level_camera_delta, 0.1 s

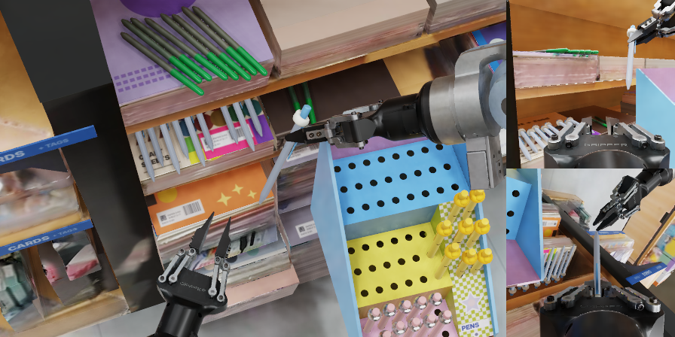R 50 884 496, -82 55 14, -52 -62 -59, 9. L -44 1007 437, 32 2 95, 95 3 -32, 22. Camera 1162, 0 89 46, 100 0 0

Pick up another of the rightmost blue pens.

R526490493510508489491 L514505520491489498501
